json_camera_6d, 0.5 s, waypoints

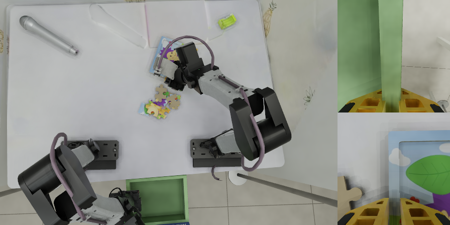R -1 -136 869, -50 -10 86, 32 -94 7, 9. L -147 315 852, -4 17 99, -100 6 -5, 6. Camera 859, 7 -16 -98
{"right": {"position": [-0.001, -0.136, 0.869], "rotation": [-0.806, -0.313, -0.502, 0.322, -0.944, 0.071], "gripper": 0.009}, "left": {"position": [-0.147, 0.315, 0.852], "rotation": [0.068, 0.984, -0.165, -0.997, 0.061, -0.050], "gripper": 0.006}}

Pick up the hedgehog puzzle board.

{"right": {"position": [0.002, -0.128, 0.875], "rotation": [-0.810, -0.330, -0.485, 0.329, -0.940, 0.092], "gripper": 0.000}, "left": {"position": [-0.148, 0.315, 0.852], "rotation": [0.067, 0.984, -0.164, -0.997, 0.059, -0.051], "gripper": 0.000}}
